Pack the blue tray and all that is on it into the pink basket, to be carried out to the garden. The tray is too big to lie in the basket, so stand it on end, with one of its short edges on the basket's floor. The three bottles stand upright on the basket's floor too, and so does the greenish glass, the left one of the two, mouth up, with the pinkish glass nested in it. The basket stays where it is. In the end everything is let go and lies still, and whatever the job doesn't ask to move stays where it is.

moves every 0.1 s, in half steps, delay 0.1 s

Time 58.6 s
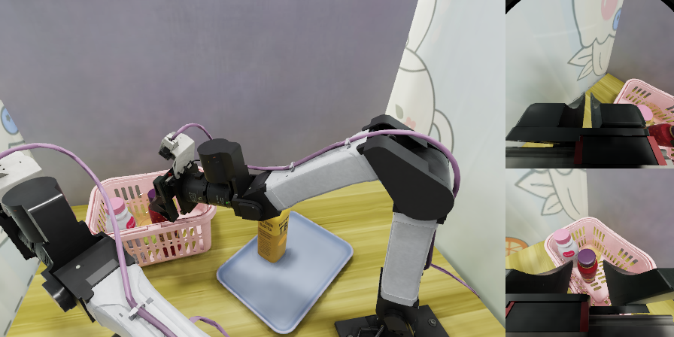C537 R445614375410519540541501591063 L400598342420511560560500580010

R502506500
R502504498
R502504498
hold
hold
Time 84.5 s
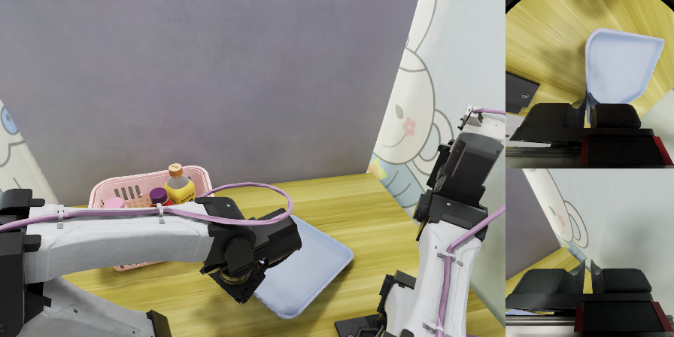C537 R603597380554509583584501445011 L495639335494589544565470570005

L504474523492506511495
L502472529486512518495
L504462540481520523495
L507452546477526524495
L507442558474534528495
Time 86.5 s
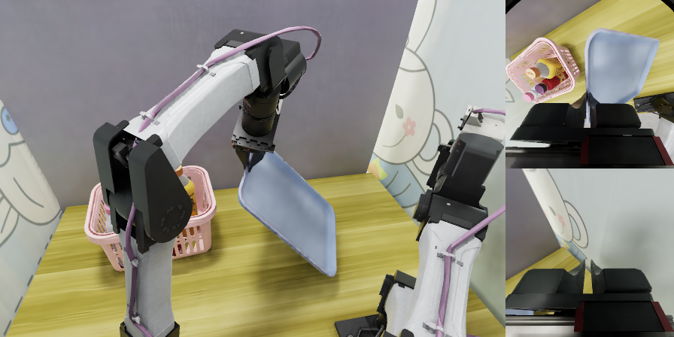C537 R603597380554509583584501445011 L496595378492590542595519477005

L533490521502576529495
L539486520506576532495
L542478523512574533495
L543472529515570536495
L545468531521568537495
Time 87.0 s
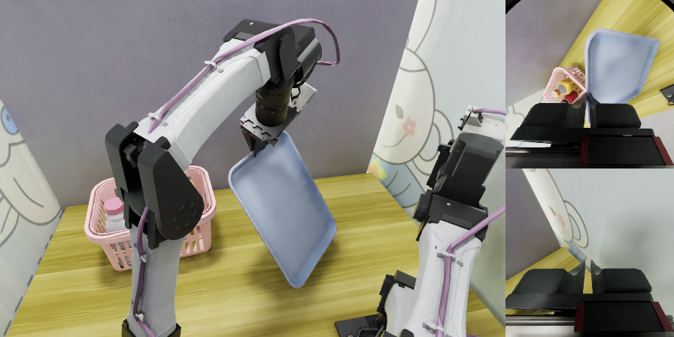C537 R603597380554509583584501445011 L500589382498587550576534445005

L549464532525566538495
L546456534529562538495
L546446534533558539495
L542436537539556538495
L537428538541552539495
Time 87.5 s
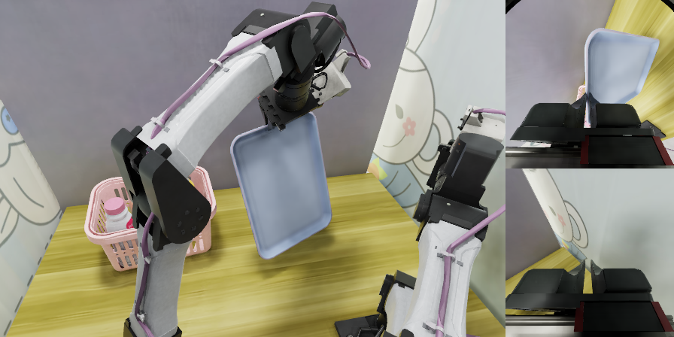C537 R603597380554509583584501445011 L509576389508572569542560432005

L518416534544548537495
L501402527544544535495
L474388519545540531495
L450390515543534531495
L426404514535526527495
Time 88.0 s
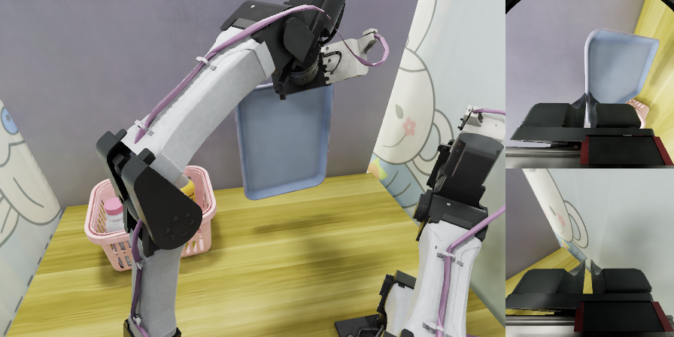C537 R603597380554509583584501445011 L514559397519551584519582446005

L414422512529522526495
L409444507520518524495
L408456502514518521495
L410474501509514516495
L413484499506514513495
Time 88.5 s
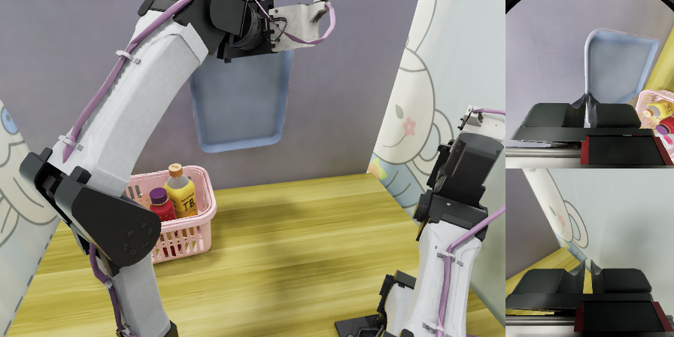C537 R603597380554509583584501445011 L489537399519532593509593466005

L419498496500512510495
L422504495496512507495
L426514492493512507495
L429518490489510504495
L431520488487510504495
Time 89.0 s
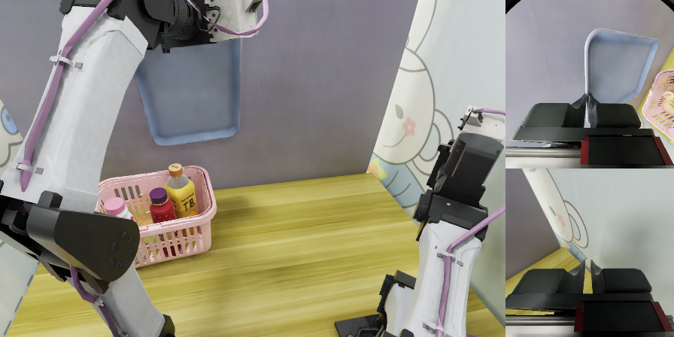C537 R603597380554509583584501445011 L464534397513532594509594467005

L431516488487510502495
L433502487492510498495
L437498488492510498495
L452506497492512498495
L462512509490514498495
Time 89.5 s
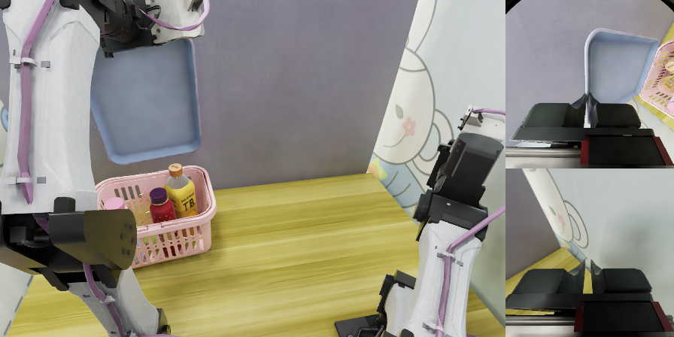C537 R603597380554509583584501445011 L443535391506540592514591460005

L477514514492516498495
L487512516494516499495
L501508516496516499495
L509508516498516500495
L513508519498514500495
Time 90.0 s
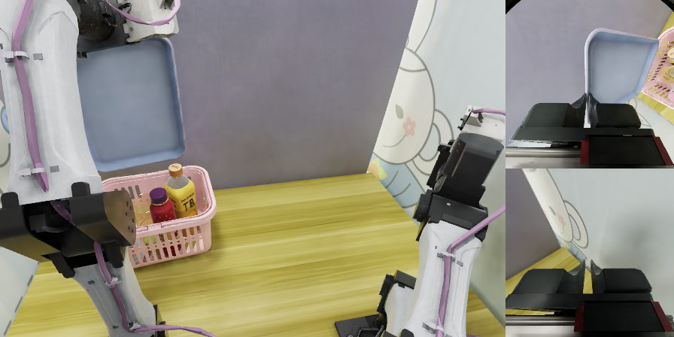C537 R603597380554509583584501445011 L435536389506544590515589456005

L511512516498514500495
L511512516498512500495
L511512516498512500495
L511514516496512499495
L511514516496512499495
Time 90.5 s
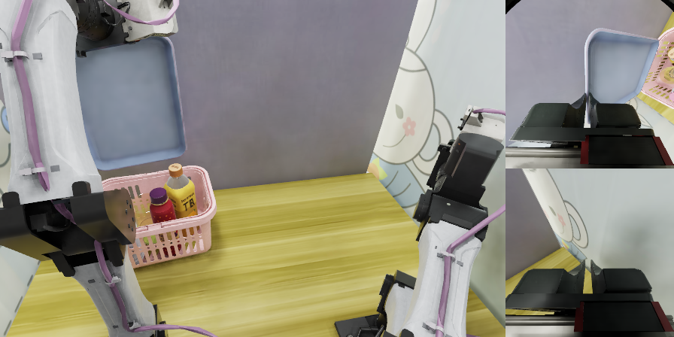C537 R603597380554509583584501445011 L436536390507543590514589456005

L509512516498510500495
L506510513498506500495
L503508507
L499508504
L497508504
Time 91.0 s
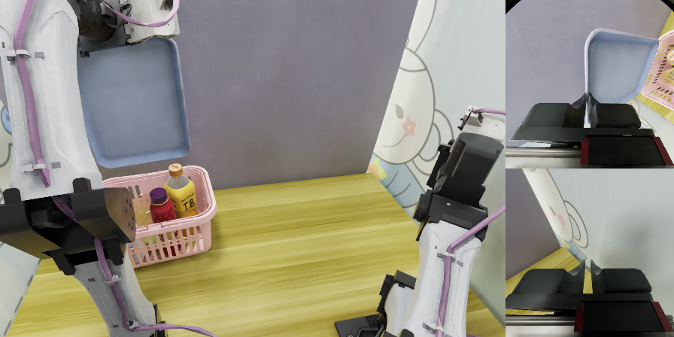C537 R603597380554509583584501445011 L437536391512543589512589455005

L498506502
hold
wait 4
L500502498
L500506498
L501516494
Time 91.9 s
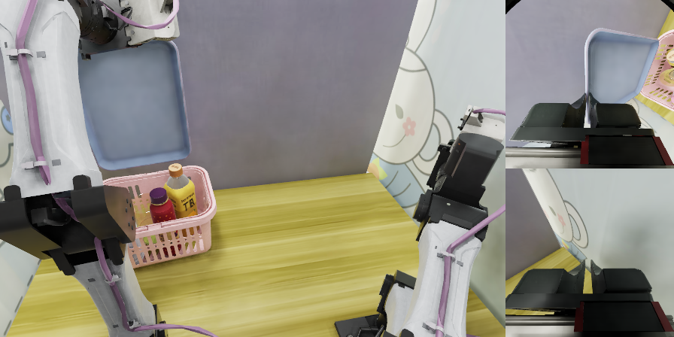C537 R603597380554509583584501445011 L437538393512545589513588454005

L503516486
L504520480
L504526480
L502538488500500498495
L501548496
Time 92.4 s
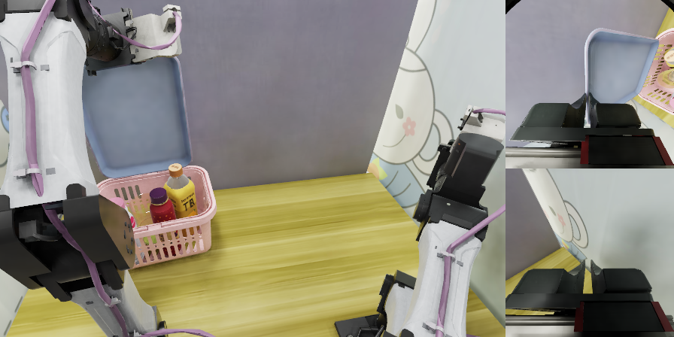C537 R603597380554509583584501445011 L436545393512545589513588454005

L499556504495500497495
L498560508491500496495
L498564510491500496495
L498566512493500496495
L500570510493500496495
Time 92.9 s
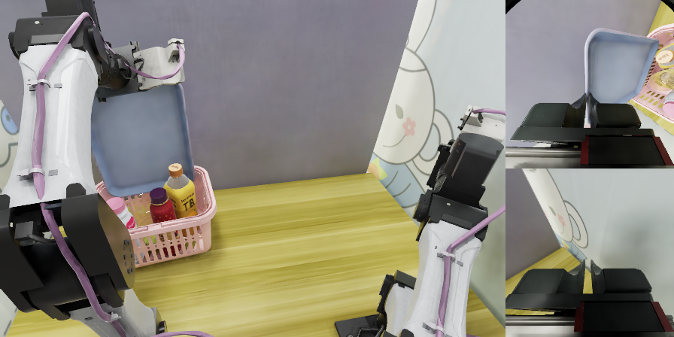C537 R603597380554509583584501445011 L435560397513550586514585449005

L500570510493500496495
L498568508493500496495
L498566508493500496495
L501556506495500497495
L501548504495500497495
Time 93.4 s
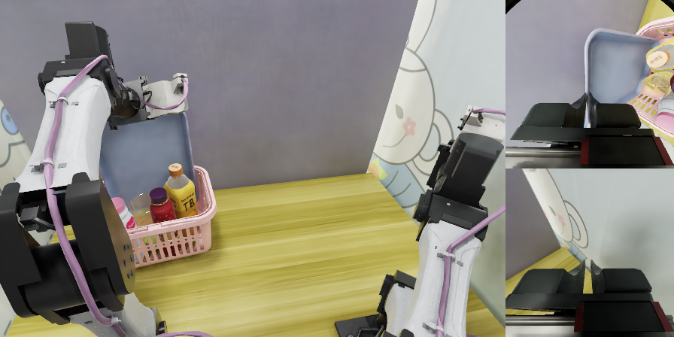C537 R603597380554509583584501445011 L434578401514556582516580443005

L502536502
L502528502496500497495
L502520502
L502514502
L502512502498500498529
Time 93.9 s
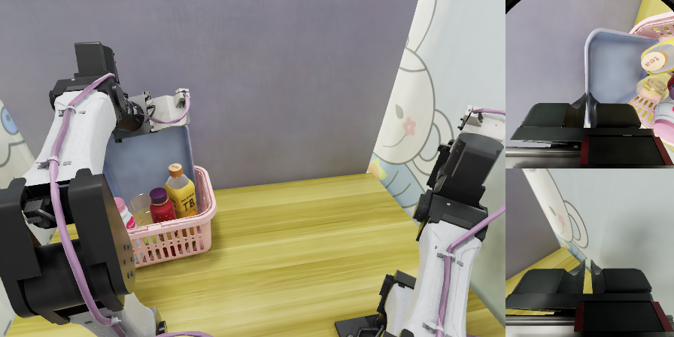C537 R603597380554509583584501445011 L434586402514558580516579441005

L502510500496500497529
L502510498496500497521
L502510498
L502510498
L502510498
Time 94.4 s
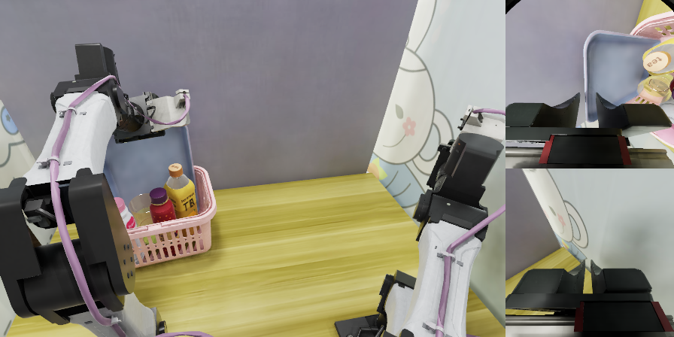C537 R603597380554509583584501445011 L434586403514557581516579441033

L502510498
L502510498
L502510498
L502508498
L502510498
L502506500
L502506500
L500504500
hold
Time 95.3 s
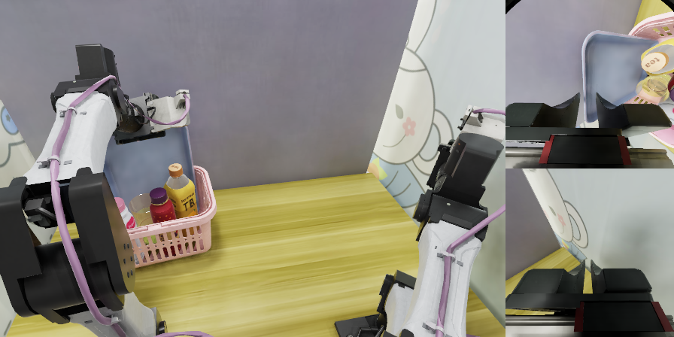C537 R603597380554509583584501445011 L434586403514558580517579440033

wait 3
L502494492
L505488487
L508470471
L513448456
L516426442507500504500
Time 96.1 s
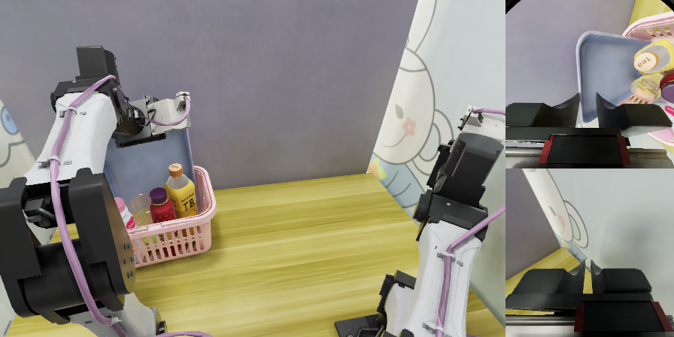C537 R603597380554509583584501445011 L435588400515561578518575437033

L516408438511500504500
L514404452515500505500
L512408460517500505500
L507430475515500505500
L505446487513500505500
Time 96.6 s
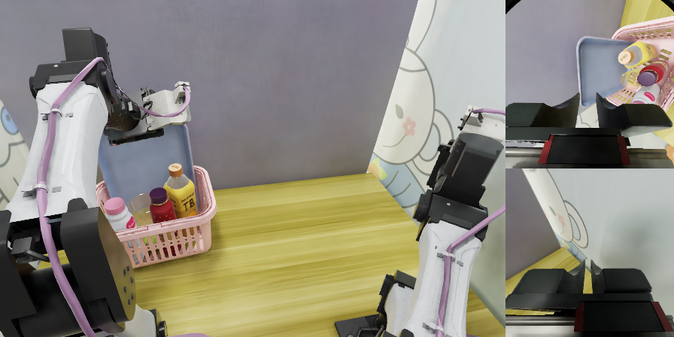C537 R603597380554509583584501445011 L437580390516563576518574435033

L504456493513500505500
L502458492511500504500
L502458492511500504500
L503458495511500504500
L501464494511500504500
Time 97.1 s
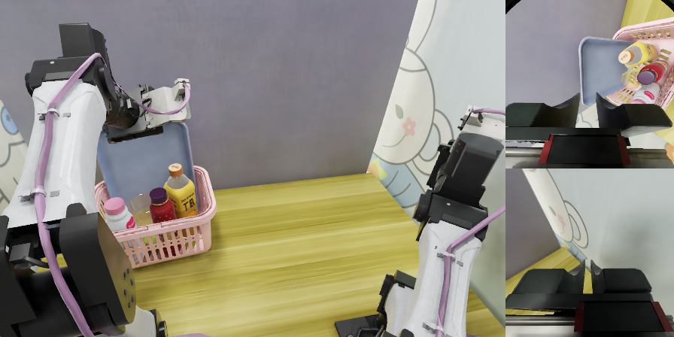C537 R603597380554509583584501445011 L438578389515562577518575436033

L499478496507498504500
L498490500
L497496504
L497500504
hold
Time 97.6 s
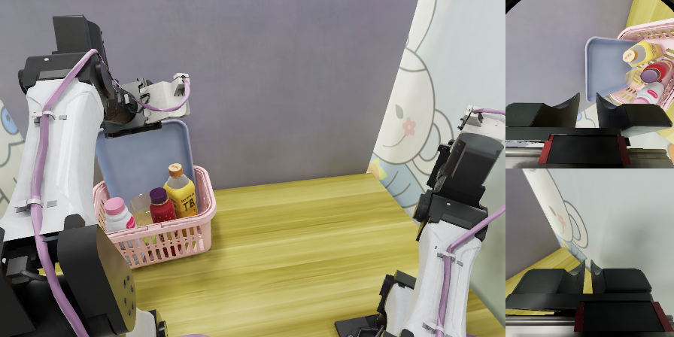C537 R603597380554509583584501445011 L438574388514558580517578440033

hold
hold
hold
hold
L502504500
